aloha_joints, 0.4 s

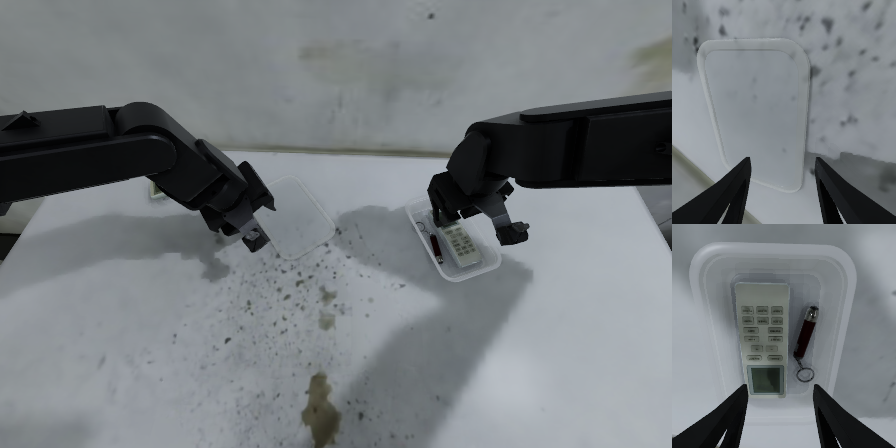R joints -78 39 109 -109 79 49 -55, 489 -174 66, -3 1 -100, -34 94 2, 50. L joints 66 -45 -90 105 -10 -57 -12, 499 158 54, 19 -29 -94, -53 78 -35, 48. Torso joints 92. Base. Camera 220 27 500, 50 -1 -86, 0 -100 1
[1.144, -0.782, -1.567, 1.833, -0.174, -1.002, -0.209, 0.48, -1.363, 0.674, 1.910, -1.900, 1.384, 0.861, -0.965, 0.50, 0.092, 0.000, 0.000, 0.000]

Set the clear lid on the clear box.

[1.144, -0.782, -1.567, 1.833, -0.174, -1.002, -0.209, 0.50, -1.357, 0.452, 1.818, -1.704, 1.316, 0.711, -1.016, 0.51, 0.092, 0.000, 0.000, -0.002]
